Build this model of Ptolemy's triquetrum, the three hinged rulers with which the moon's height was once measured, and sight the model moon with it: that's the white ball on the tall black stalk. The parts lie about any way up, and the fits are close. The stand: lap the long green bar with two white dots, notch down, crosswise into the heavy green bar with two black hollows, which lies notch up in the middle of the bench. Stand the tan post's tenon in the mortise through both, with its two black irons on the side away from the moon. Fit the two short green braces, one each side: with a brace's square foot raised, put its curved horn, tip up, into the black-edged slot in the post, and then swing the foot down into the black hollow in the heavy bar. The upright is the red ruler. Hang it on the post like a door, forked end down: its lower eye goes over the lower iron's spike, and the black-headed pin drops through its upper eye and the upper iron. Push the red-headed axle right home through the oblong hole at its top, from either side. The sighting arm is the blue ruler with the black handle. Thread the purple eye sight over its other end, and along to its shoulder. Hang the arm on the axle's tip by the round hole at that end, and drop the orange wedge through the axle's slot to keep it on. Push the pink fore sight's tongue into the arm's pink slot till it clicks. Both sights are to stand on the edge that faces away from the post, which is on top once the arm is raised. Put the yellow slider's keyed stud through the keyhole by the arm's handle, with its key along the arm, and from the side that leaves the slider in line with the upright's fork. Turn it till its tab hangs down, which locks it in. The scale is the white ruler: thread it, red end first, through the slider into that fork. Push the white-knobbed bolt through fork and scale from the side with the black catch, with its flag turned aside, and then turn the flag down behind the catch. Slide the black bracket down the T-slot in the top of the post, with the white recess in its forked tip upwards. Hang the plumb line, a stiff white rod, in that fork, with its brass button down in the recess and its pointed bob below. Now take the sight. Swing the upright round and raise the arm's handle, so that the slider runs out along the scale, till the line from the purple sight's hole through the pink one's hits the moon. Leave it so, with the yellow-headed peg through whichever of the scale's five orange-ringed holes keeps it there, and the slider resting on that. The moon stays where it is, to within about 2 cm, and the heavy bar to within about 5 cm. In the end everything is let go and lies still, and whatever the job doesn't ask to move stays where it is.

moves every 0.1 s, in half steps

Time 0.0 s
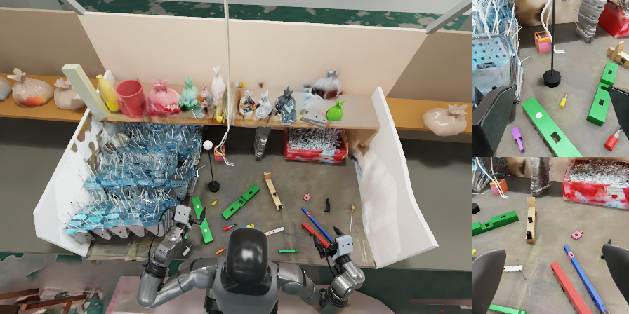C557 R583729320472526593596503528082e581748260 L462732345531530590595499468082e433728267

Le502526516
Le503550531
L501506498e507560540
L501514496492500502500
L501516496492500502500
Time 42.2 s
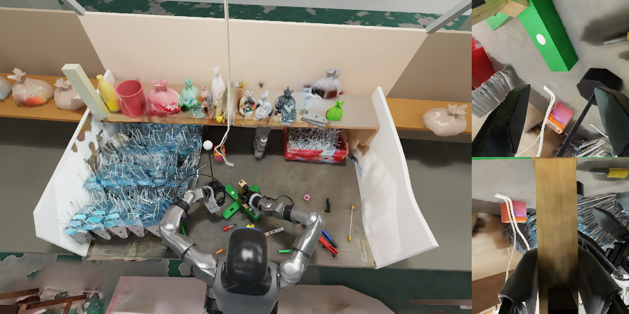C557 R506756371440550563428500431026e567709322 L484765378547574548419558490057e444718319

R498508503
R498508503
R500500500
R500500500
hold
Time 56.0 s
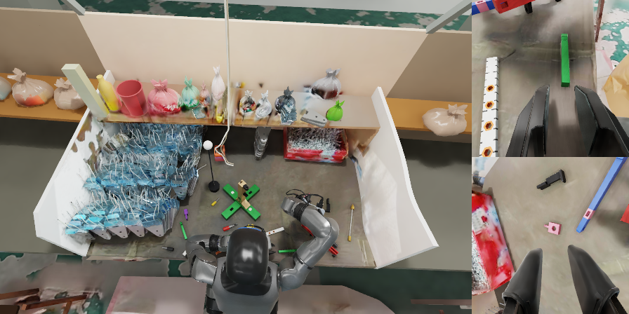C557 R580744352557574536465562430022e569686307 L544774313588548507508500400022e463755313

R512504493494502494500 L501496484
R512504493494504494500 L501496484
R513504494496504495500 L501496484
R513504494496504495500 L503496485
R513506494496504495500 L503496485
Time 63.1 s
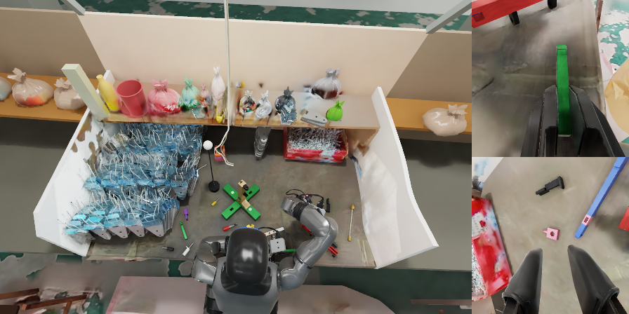C557 R581745351559573534466561429022e568686308 L559779312588547505506501400010e477758313

L485444512496496495490
L472446527496492492490
L445456557494484487490
L429462575494480484490
L413472591493476481490
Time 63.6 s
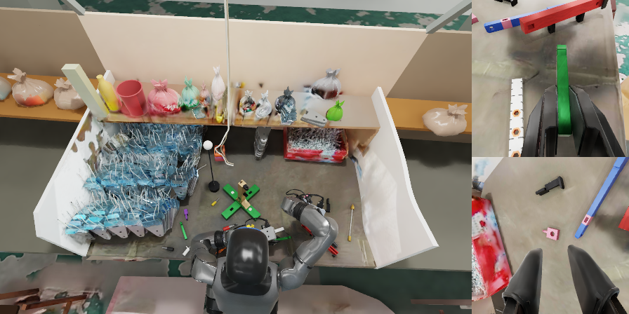C557 R581745351559573534466561429022e568686308 L548770323589542514517498401010e466755314

L410470592494476477490
L399478594497472479490
L396478592502472479490
L388486586504472483490
L378492583505470489490
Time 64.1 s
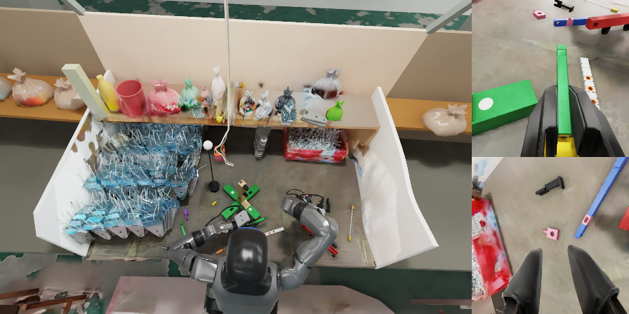C557 R581745351559573534466561429022e568686308 L524769342589533532536493407010e447749306

L368496569504466498490
L363496558502464504490e447462443
L365494548499460512490e453456447
L368492547499458516490
L383496540497462519490
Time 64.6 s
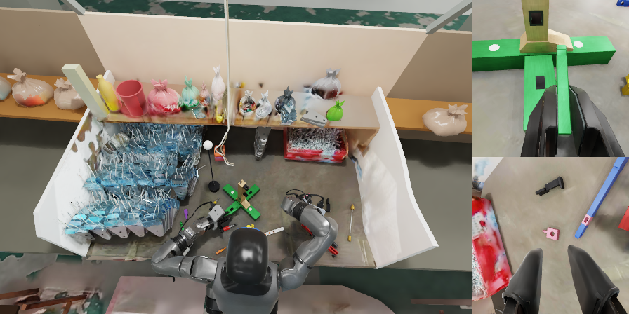C557 R581745351559573534466561429022e568686308 L495771352573542554561496421010e435740295

L399504534496464517490
L424524529496472514490
L442538522498480511490
L464544515500488507490
L477546506501494506490
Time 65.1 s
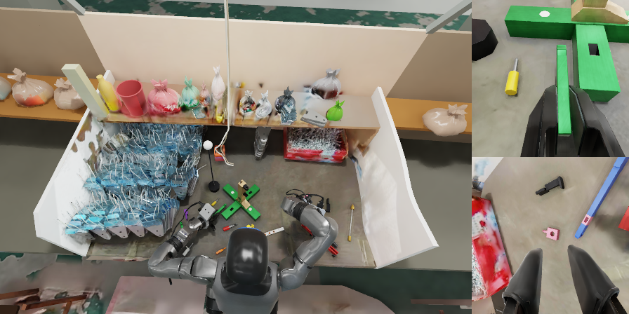C557 R581745351559573534466561429022e568686308 L483778356561548563573499431010e434738292

L486536503
L489524502
L489512502
L489504502
L489500505
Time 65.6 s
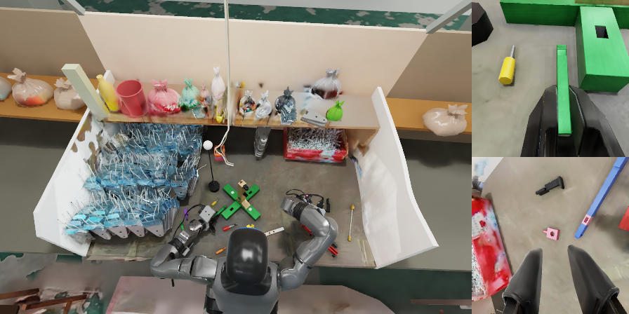C557 R581745351559573534466561429022e568686308 L483782355560548564573499431010e435741291

L491500503
L491500503
L489500502
L489500502
L491500503
L491500503
L489500502
L489500502
L491500503
L489500502
L489500502
L489500502
L489500502
L489500502
L489500502
L489500502
L491500503
L493500503
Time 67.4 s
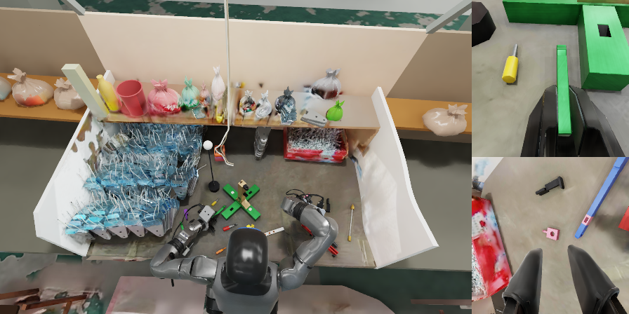C557 R581745351559573534466561429022e568686308 L482782356560548564573500432010e435741291

L496500502
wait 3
L497500501499500502516
L497500501499500502516
L499500502500500500512
hold
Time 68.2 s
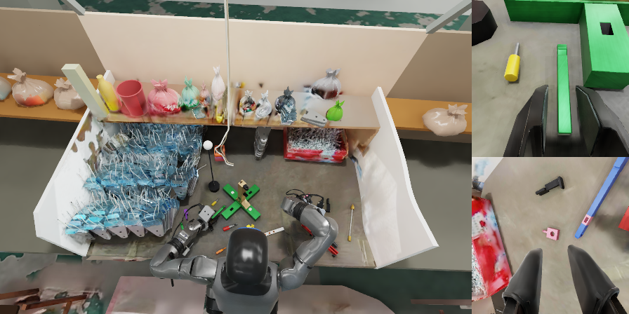C557 R581745351559573534466561429022e568686308 L481782356559549564573500432024e435741291

hold
hold
hold
L496496495
L492492490
L482484476
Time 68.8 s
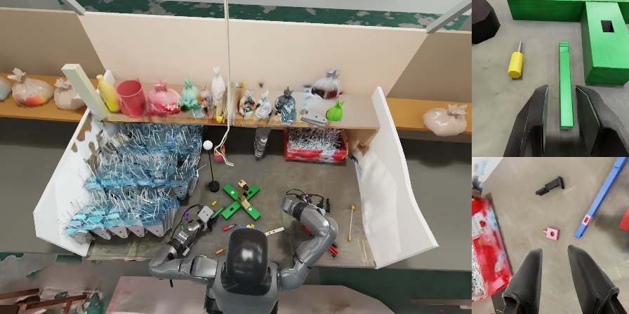C557 R581745351559573534466561429022e568686308 L480782355559549564573501432024e434740291

L477474470
L478470471
L484470477
L491476485
L494482491
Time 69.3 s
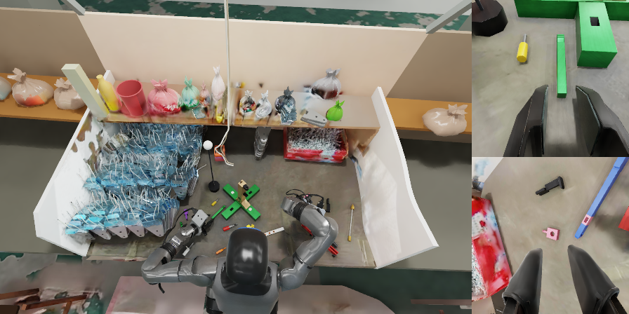C557 R581745351559573534466561429022e568686308 L475777349559549564573501432024e431732286

L498490496
L499496497
hold
L501502496
L499502497
L499502497
L499502497
L499502497
L499502497
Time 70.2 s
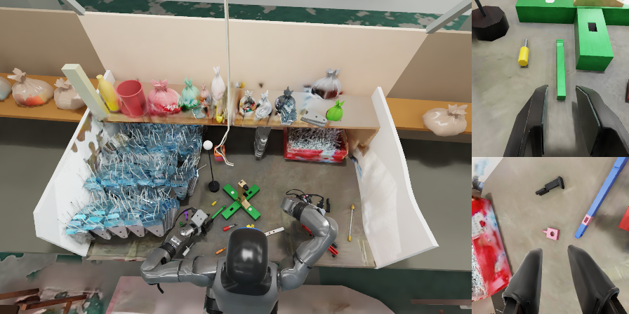C557 R581745351559573534466561429022e568686308 L475776349560548564573501432024e431731286

L499504497
L499504497
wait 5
L503506502
L507508507
L516518520497500501500
L521526526
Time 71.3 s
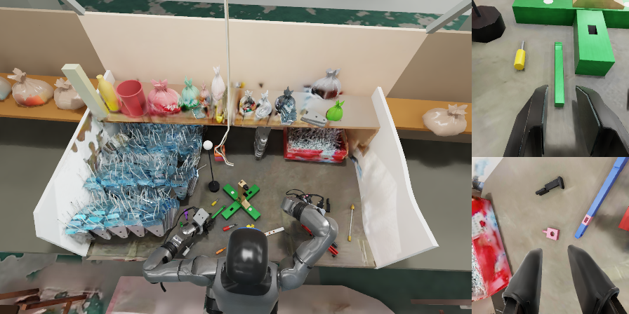C557 R581745351559573534466561429022e568686308 L478777351561547564573499432024e432734287

L523532527495502504500
L519534522495502504500
L513526516
L509518511
L503508507499500504475
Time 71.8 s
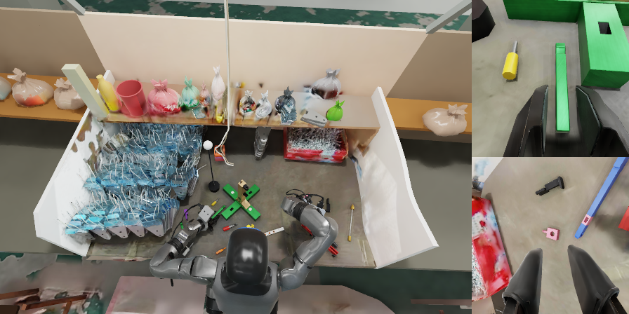C557 R581745351559573534466561429022e568686308 L481782355560550562573498431018e435740292

L501504506501500503475
L501500503502500501489
L501500503502500501491
L501500503502500501490
L501500503502500501490
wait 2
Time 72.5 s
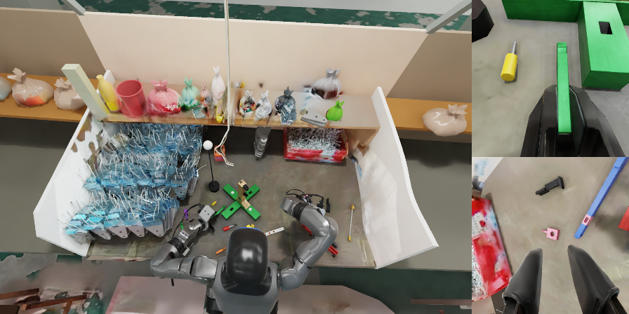C557 R581745351559573534466561429022e568686308 L482783355560550562573498431010e435741292

hold
hold
R493498500502502504508 L499488502
R485498497502504508508 L499476502
R459496492501508520500 L506444499503500492490
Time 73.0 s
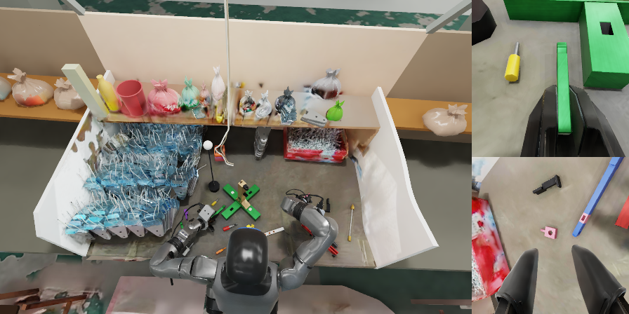C557 R580745351558575533463560429029e568686308 L481781356559551562573500431010e434740292

R442492490503512528500 L515416496505498484490
R413488486502518540500 L537402488513496463490
R397486482501522549500 L553398482520494444490
R382484479499524557500 L560402478526492431490
R377484479497524563500 L557404475529490428490
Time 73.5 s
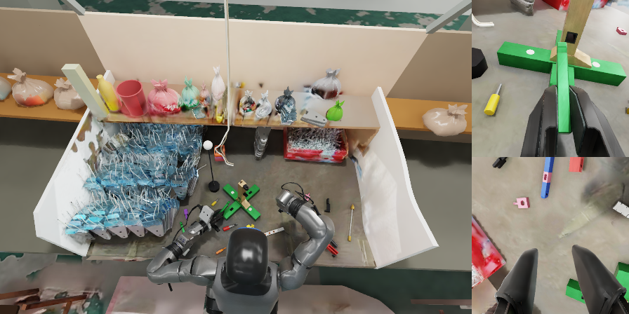C557 R560742347536589526437544437029e563682306 L490764352568522570574481435010e434740286

R375480479493524565500 L553410470529490428490
R375476479490524565500 L549416465527492429490
R373470481486524565500 L545424460524494434490
R375466482482522567500 L542430458524496439490
R380460485481522564500e485502509 L536438459519498446490e562550464
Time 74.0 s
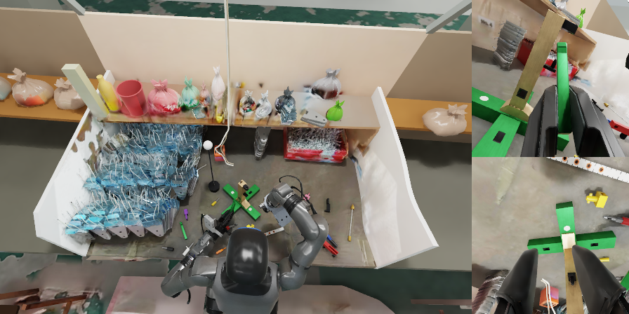C557 R534737343496599515415505447029e557679305 L500748346561475576563457435010e445754277

R385456489479520561500 L531446463518498452490e561542469
R396458491480516552500 L525456469513500463490
R406460493482514546500 L522464471513500470490
R428466496483514537500 L517476478506502480490
R439468498483512532500 L512482482505502484490
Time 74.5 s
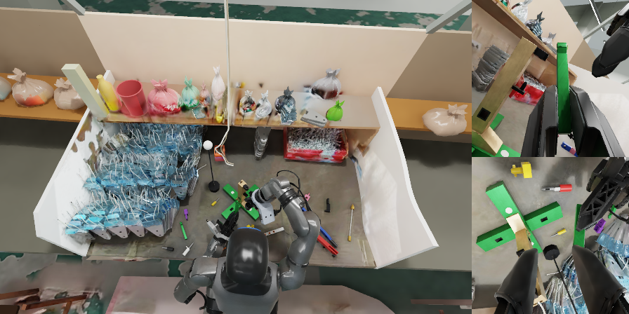C557 R514730341467594503414471458029e552679308 L505740342550455574553448433010e455761273

R457476500489510524500e498510513 L509490487503502492490
R470482502493508517500e507510512 L507490490502502494490
R478484500497504512500 L506496492
R484486499499500509500 L506496492
R490490501500500507500 L506494492
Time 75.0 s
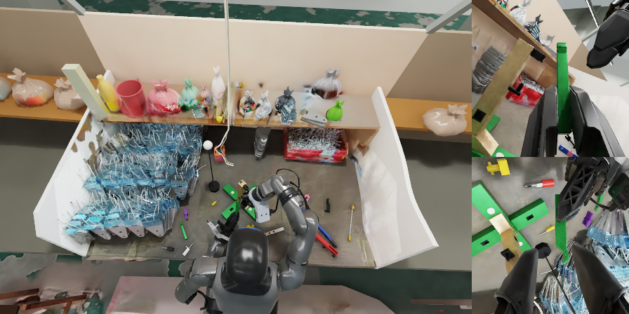C557 R510729341461592500415464463029e551681310 L505739341549454574552448433010e455761273

R493490500 L506494492
R494490501 L503494492
R494492501 L504494491
R494492501 L504494491
R494492501 L504494491
R494492501 L506494492
R494492501 L506494492
R494492501 L504494493
R494492501 L504494493
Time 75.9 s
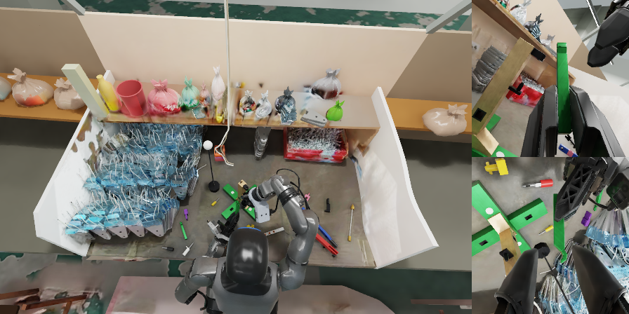C557 R510728341460592500415463462029e552681310 L505739341549454574552448433010e455761273

R494492501 L504494493
R496494499 L506494492
R497496501 L503494492
L503494492
L502494494
L502494494
L502494494
L502494494
L502494494
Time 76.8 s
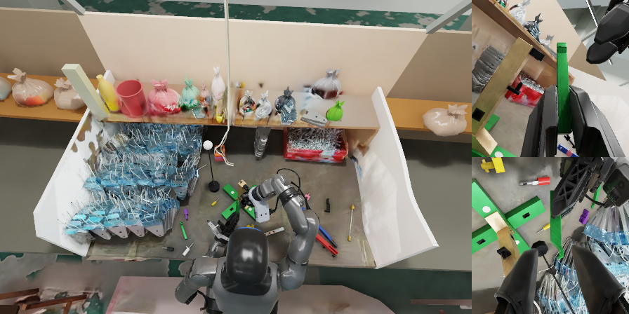C557 R509728341458591501416461463029e552681310 L505739341550454574552448432010e455761273

L502494494
L503496495
L502498497
hold
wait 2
R497506501
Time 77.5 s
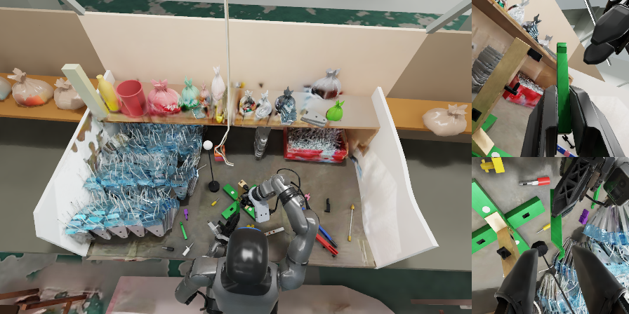C557 R509728341458591501416461463029e552681310 L506739341550453573551447432010e456761273

R493514500
R487530501
R483546503499502497500
R481548504
R482546502
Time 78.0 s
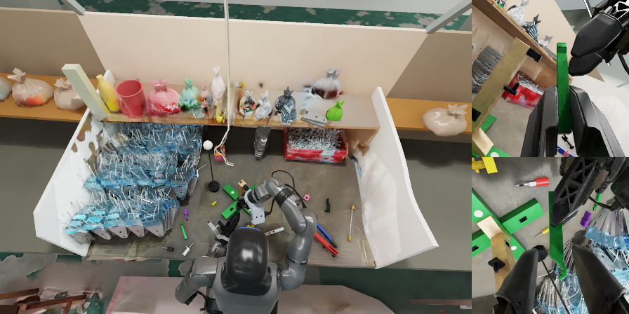C557 R505734341458591500415461463029e551682311 L506739340550453573551447432010e456761273

R489534502
R493524503e504512512
R499514502499500497470e505510511
R500506500499500497470
R503502502501500498485
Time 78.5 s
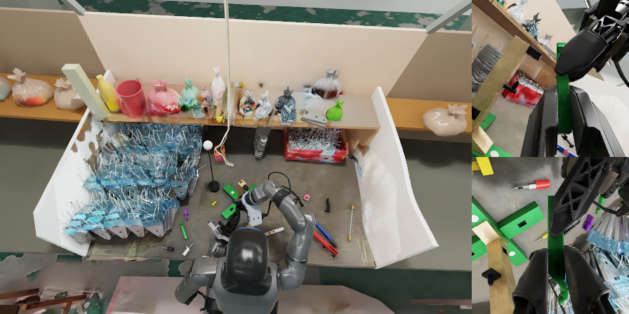C557 R504738341459591500415462463013e551684313 L506739340550454573551447432010e456761272

R502502504500502500488
R502502504500502500488
R502502504500502500488
R502502504
R502502504
R502502504
R503502502
R503502502
R503502502
R502502504
R502502504
R502502504 L499498502500500500516
R505502503 L500500500500500500516
R505502503 L503504499499502502512
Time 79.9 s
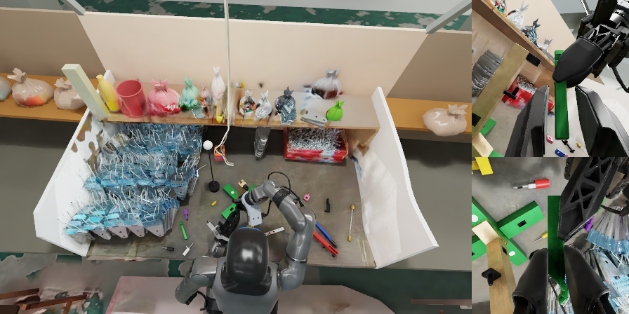C557 R504738341459591500415461464013e551684313 L505737340548451573551448431024e456761272

R503502502 L506508502
R503502502 L506510502
L506512502495502504500
L506512502495502504500
L502516497493502503500
L498520492493502503500
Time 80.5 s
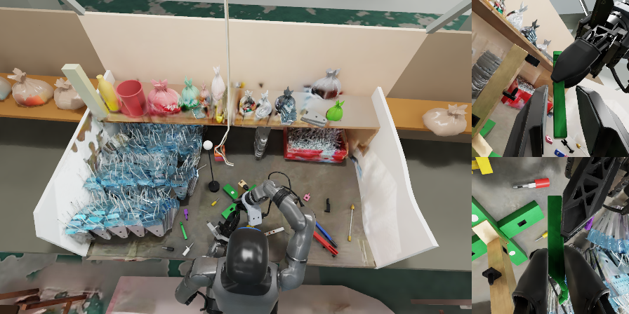C557 R504738341459591500415461464013e551684313 L504737340548451573551448431025e455761272

L491526477495502504500
L485532468495502504500
L483534467493504503500
L487530470494504501500
L492524480494504501500
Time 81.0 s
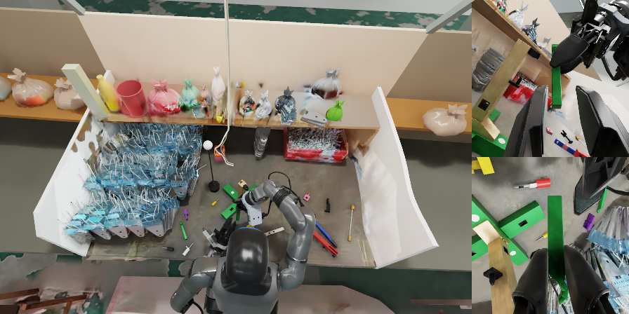C557 R504738342459591500415462464013e551684313 L501741334549451572551449431025e453757266

L496520488494502501500
L502516494494502501500
L504516498493502503500
L504516501492504502500
L504516501492504502500
